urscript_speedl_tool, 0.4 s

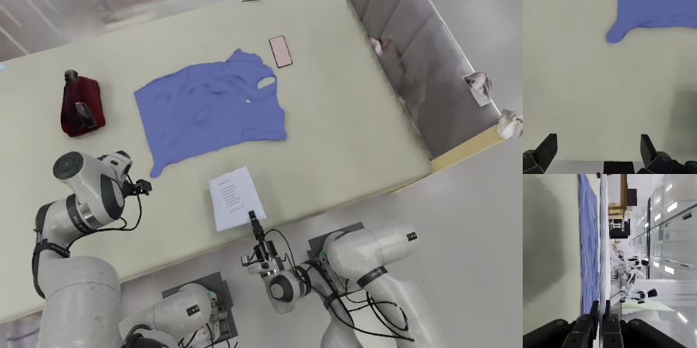R -35 1122 154, -35 3 94, 0 -100 3, 9. L -421 972 190, 1 100 -1, 95 0 33, 89. Camera 1226, 0 96 27, 100 0 0

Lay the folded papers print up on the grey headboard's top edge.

speedl(in_tool([-0.075, 0.108, 0.151, 0.00, -0.23, 0.00]), a=5) # right
rq_move(255) # right
speedl(in_tool([0.000, 0.000, 0.000, 0.00, 0.00, 0.00]), a=5) # left
rq_move(0) # left
